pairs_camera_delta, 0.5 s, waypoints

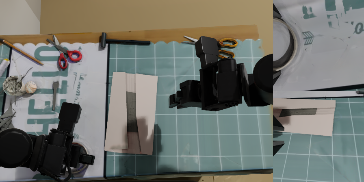R 109 32 798, -41 25 88, 91 11 39, 19. L -183 193 852, 2 27 96, 98 16 -6, 88. Camera 872, -2 -27 -96

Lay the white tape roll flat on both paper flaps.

R: position x=+0 y=+0 z=+0 rotation rx=+0.1 ry=+0.0 rz=+0.1 grip=+2 | L: position x=-1 y=-10 z=-38 rotation rx=+0.0 ry=+0.0 rz=-0.1 grip=-18
